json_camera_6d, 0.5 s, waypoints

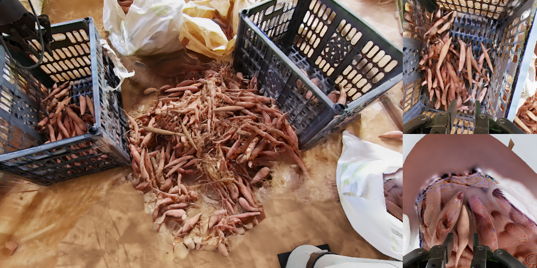R 637 209 608, 2 42 91, 70 -65 29, 30. L -433 -222 597, 3 42 91, 90 -40 16, 28. Camera 801, -3 -42 -91
{"right": {"position": [0.637, 0.209, 0.608], "rotation": [-0.717, -0.626, 0.306, 0.697, -0.654, 0.295], "gripper": 0.030}, "left": {"position": [-0.433, -0.222, 0.597], "rotation": [-0.426, -0.814, 0.394, 0.904, -0.396, 0.160], "gripper": 0.028}}

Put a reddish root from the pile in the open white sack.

{"right": {"position": [0.632, 0.159, 0.505], "rotation": [-0.715, -0.634, 0.295, 0.699, -0.652, 0.293], "gripper": 0.030}, "left": {"position": [-0.433, -0.222, 0.597], "rotation": [-0.426, -0.814, 0.394, 0.904, -0.396, 0.160], "gripper": 0.027}}
